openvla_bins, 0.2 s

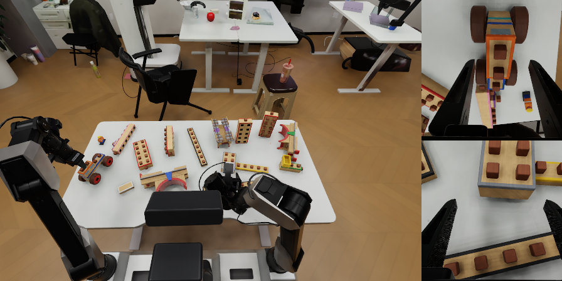R 69 148 835, 8 -36 93, 100 8 -5, 85. L -547 104 779, -1 61 79, -97 -20 15, 52. Camera 804, 1 -63 -78

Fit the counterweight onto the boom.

130 128 132 128 131 133 230 128 128 128 128 128 128 141
